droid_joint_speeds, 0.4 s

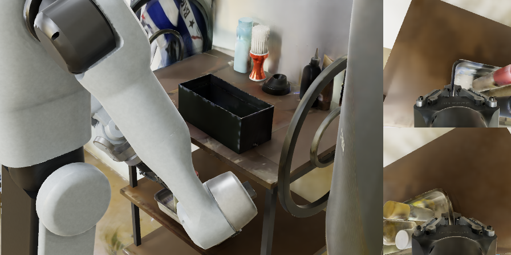R joints -44 65 -42 65 93 -3 19, 462 -55 43, 51 33 -80, -11 -89 -44, 11. L joints 39 -48 59 -74 -106 -11 -24, 439 192 41, 54 -14 -83, 18 -94 28, 6. Camera -340 -889 1056, 53 67 -52, 78 -62 0

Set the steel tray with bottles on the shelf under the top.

[0.01, 0.04, -0.01, -0.08, -0.01, 0.01, -0.04, 1.00, 0.00, -0.04, 0.00, 0.07, -0.01, 0.01, 0.03, 1.00]
